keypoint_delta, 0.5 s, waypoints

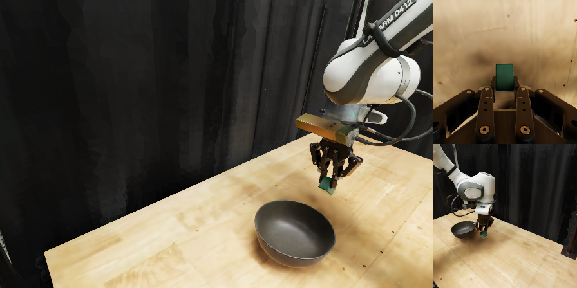R 311 397 559, -3 98 -17, 53 -13 -84, 28. Camera 484, 2 47 88, 100 -5 0

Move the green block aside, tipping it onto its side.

R373515512612481541576491584
